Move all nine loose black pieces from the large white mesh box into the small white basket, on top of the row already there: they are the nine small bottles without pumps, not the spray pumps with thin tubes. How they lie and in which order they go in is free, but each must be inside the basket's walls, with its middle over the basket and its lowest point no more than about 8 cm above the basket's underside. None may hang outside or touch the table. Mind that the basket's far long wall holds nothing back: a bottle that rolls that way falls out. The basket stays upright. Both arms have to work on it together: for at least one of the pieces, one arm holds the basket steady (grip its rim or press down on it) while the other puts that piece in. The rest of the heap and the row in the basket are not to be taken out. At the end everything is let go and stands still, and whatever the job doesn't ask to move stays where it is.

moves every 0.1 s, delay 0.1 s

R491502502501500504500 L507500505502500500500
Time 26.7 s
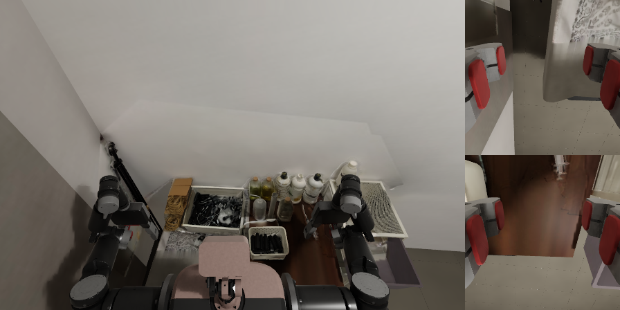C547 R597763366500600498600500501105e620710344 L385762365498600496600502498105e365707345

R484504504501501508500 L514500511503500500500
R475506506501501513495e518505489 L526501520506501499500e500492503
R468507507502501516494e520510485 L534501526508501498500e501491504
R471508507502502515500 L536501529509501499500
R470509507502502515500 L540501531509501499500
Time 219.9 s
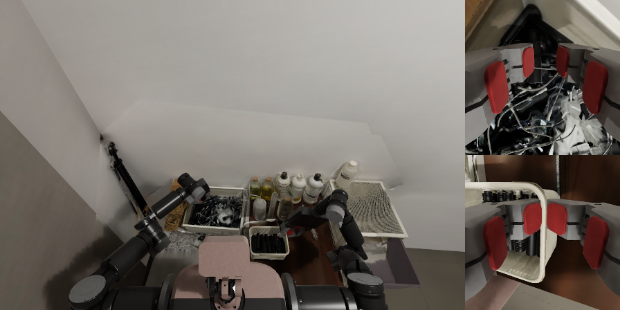C547 R560784377463593505593537498008e617731334 L447795438507594534588478543036e411702350

L498504500
L500503500
L500503499
L501502500
L501502500501500500500
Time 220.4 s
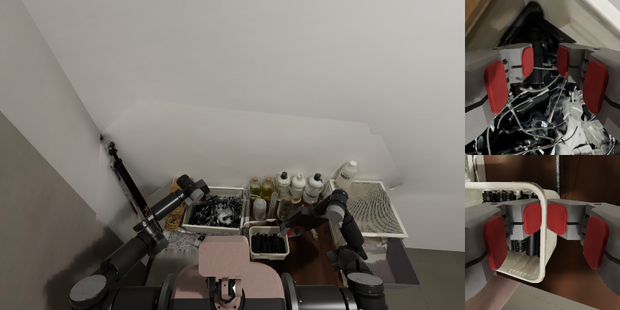C547 R560784377463593505593537498008e617731334 L447797438507594535587478543039e409705350

L500502500e496508499
L500503500
L500503500
hold
hold
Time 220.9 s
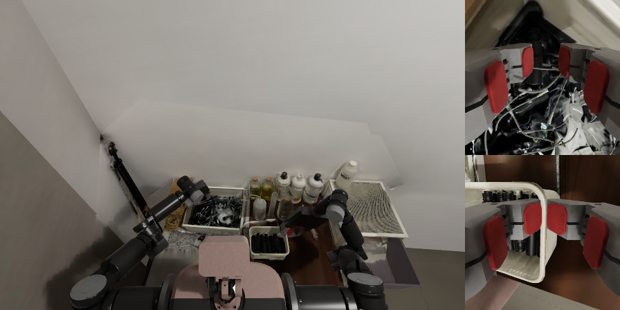C547 R560784377463593505593537498008e617731334 L447798438507593536587477543039e408707350

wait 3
L501501500
L501502500
L500502500
L501502500
L501502500
L501502500
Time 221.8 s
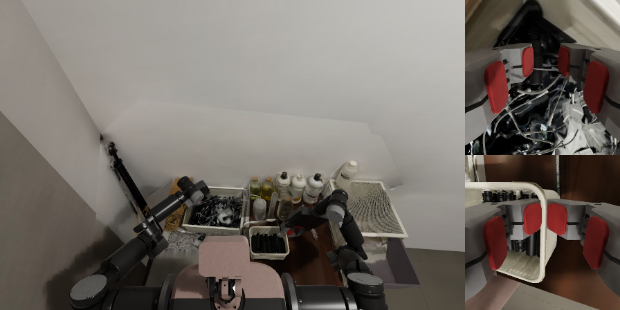C547 R560784377463593505593537498008e617731334 L447798439507593536587477543038e409707350

hold
L501501500
L502502500500499499500
L502502500
L503502499
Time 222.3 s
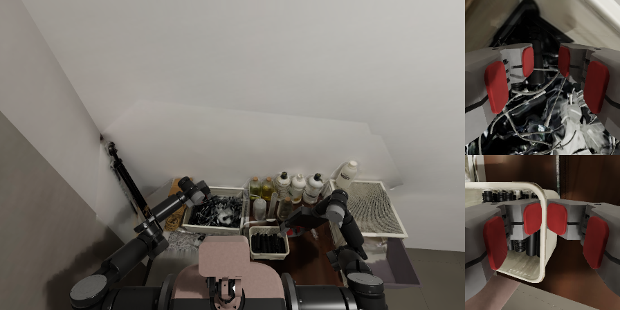C547 R560784377463593505593537498008e617731334 L448799439508593536587476543039e409707350

L502501500
L502501500
L502501500
L502501500
L502501500500499499500
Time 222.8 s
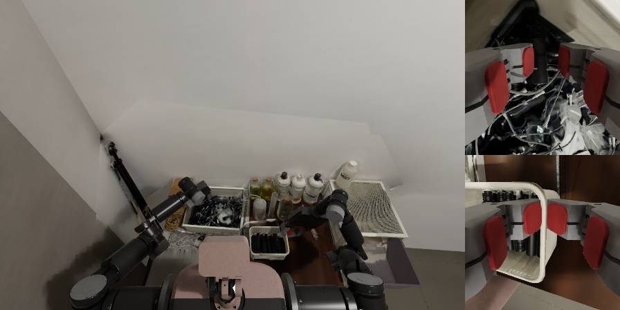C547 R560784377463593505593537498008e617731334 L449800439508593536587476543038e410707350

L502501500
L502502500
L503501500
L502501500
L502501500
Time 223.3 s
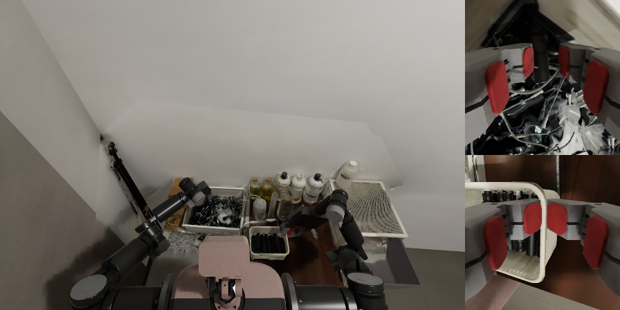C547 R560784377463593505593537498008e617731334 L449800439508593536586475544038e411707349

L502501500499499499500
L502501500
L502501500
L502500501
L502501500
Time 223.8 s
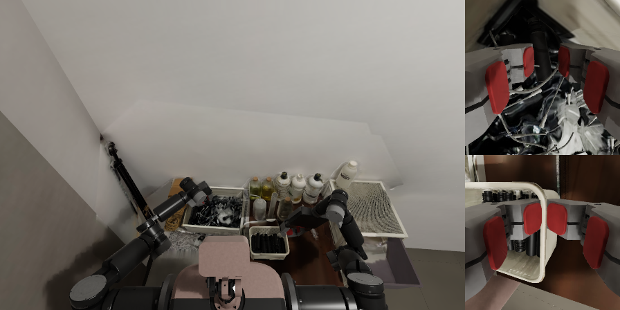C547 R560784377463593505593537498008e617731334 L450802439508593535586475545038e413705349

L502501500
L502502500
L502502500e499501500
L501502500
L500502500e497504500
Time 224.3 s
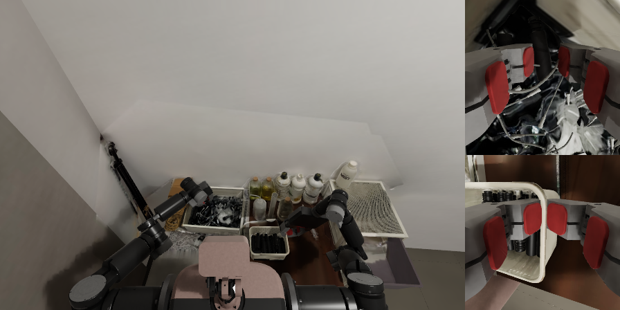C547 R560784377463593505593537498008e617731334 L451802439508593535586475545039e414703349

Le496505500
Le496504500
Le496504500
Le497504500
Le497504500
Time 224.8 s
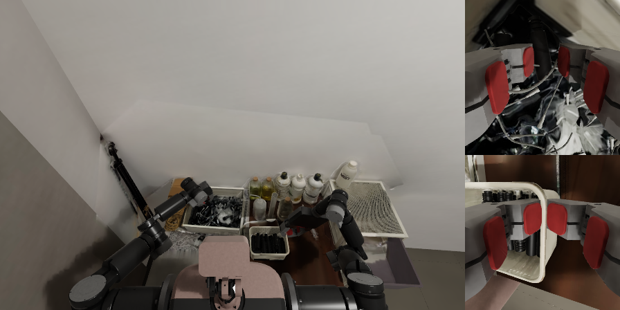C547 R560784377463593505593537498008e617731334 L451802439508593535586475545039e414703349

L499500501501499501500e500502500
L498499502501497502500e504499499
L497500502501497502496
L496500502501497502500
L499501501
L499502500e508495498
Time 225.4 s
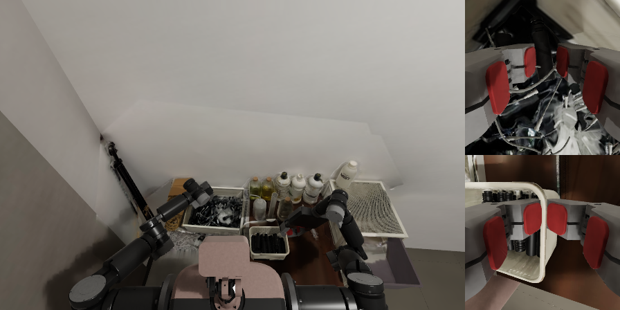C547 R560784377463593505593537498008e617731334 L451802440505593537584476549033e417702348

L500503500500500501491e507496498
L501504499500500500492e506494499
L500502500
L500503500e502494501
L500502501500499500493e502493501
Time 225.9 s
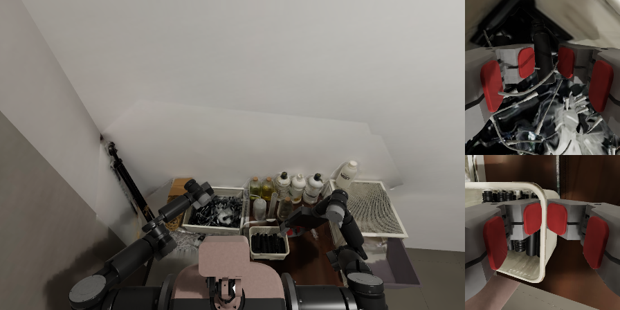C547 R560784377463593505593537498008e617731334 L451803440504593537585477548024e419701347

L501503499499499500495e499494503
Le496496504
Le495497504
Le495497504
Le495497504
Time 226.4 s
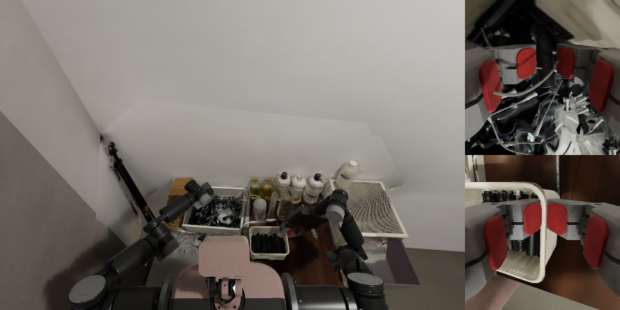C547 R560784377463593505593537498008e617731334 L451804440505593538585477548017e421700347

Le495497504
Le495497504
Le495497504
Le495497504
Le495497504
Le495497504
Le495497504
L499494495e488503505
L498488489e465530508
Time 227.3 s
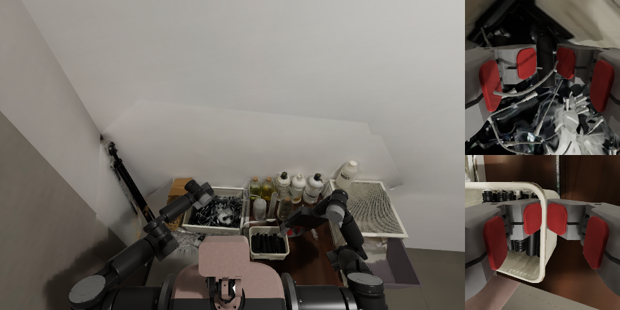C547 R560784377463593505593537498008e617731334 L451803440505593537584476549017e420701347

L498482489e474521504
L500472494
L504457495
L505446495
L505447496
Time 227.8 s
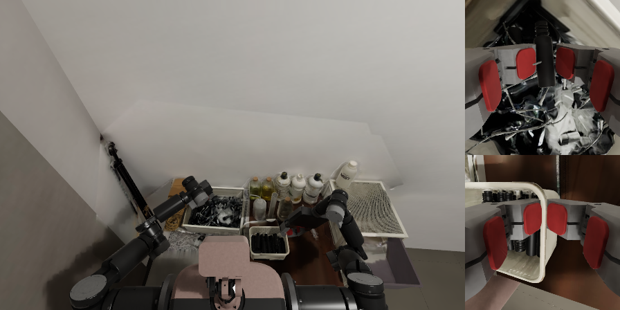C547 R560784377463593505593537498008e617731334 L451790433503594535584479549017e411705350

L504453496
L503467498
L502479500
L501491500
L500497500
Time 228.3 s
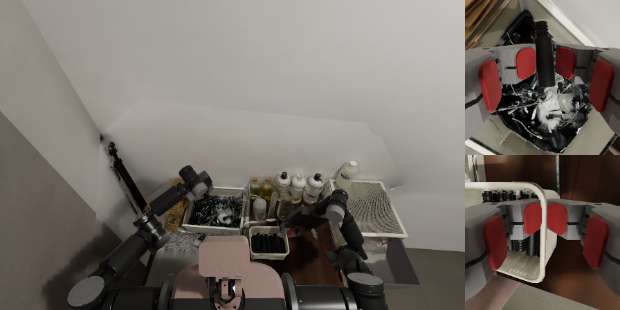C547 R560784377463593505593537498008e617731334 L452772432504593536584478549017e412695351

hold
hold
hold
L505499494500502499500
L512499486500504498500
L522499474499506496500
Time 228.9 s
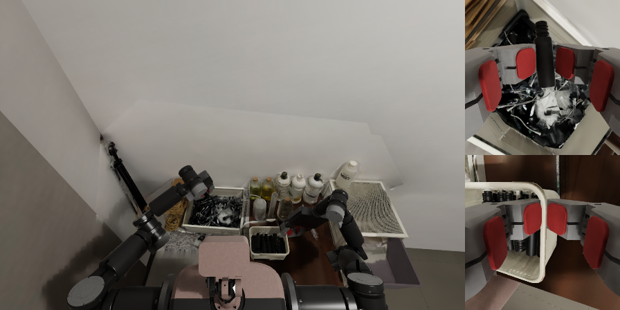C547 R560784377463593505593537498008e617731334 L455770430506593536585477547017e412696351

L529498465498509494500
L535497459497511493500
L539497455497511493500
L541497453497512492500
L541497452497513492500
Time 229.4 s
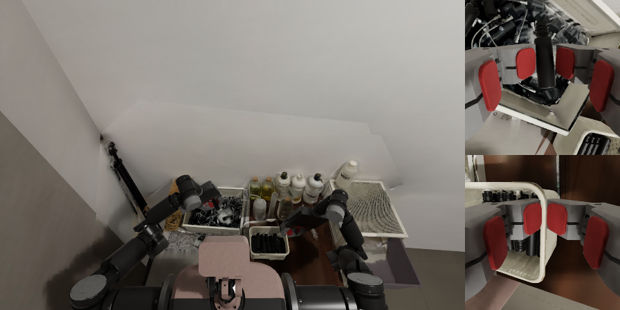C547 R560784377463593505593537498008e617731334 L472768410522593530589468532017e409707350

L540497453497512493500
L540497453497512493500
L541497452497512492500
L541497452497512492500
L542497453497512492500e504507496
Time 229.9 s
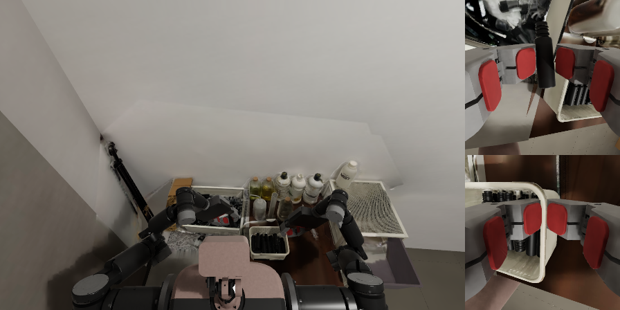C547 R560784377463593505593537498008e617731334 L493767385541590517589457514017e412715346

L543498455497513492500e505505497
L545502465498509493500
L549505473498505493500
L552510481499503494500
L553513489500501494500
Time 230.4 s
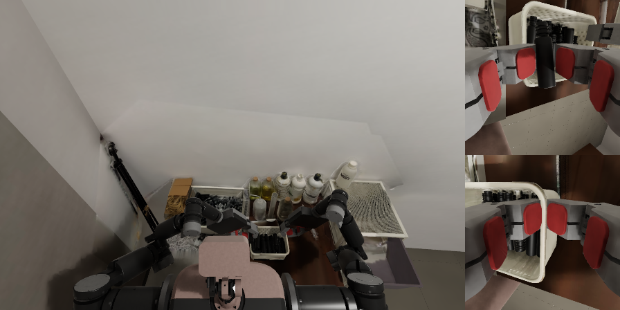C547 R560784377463593505593537498008e617731334 L519767366555583506583445501017e418720343

L544514493501500495500
L535516494501500496500
L523521496
L513526498
L507523499
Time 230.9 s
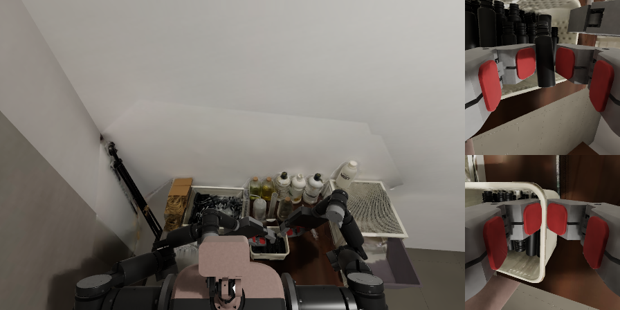C547 R560784377463593505593537498008e617731334 L538776364561579507579439500017e425724337

L505518498
L502513499
L500511500
L500506500
Le504501497
